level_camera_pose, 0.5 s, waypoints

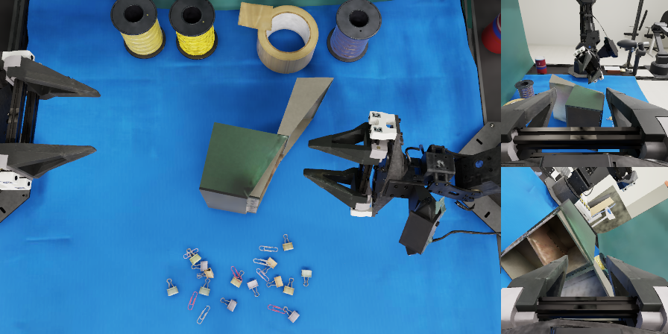R 101 590 146, -99 8 13, 1 -82 58, 44. L -174 474 163, 100 -1 0, 0 -3 -100, 61. Camera 781, 2 97 23, 100 -2 0
R525648287401508513501418558044 L457618291600499500500497400061

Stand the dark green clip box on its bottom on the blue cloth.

R519652285402501521500400501044 L457619291
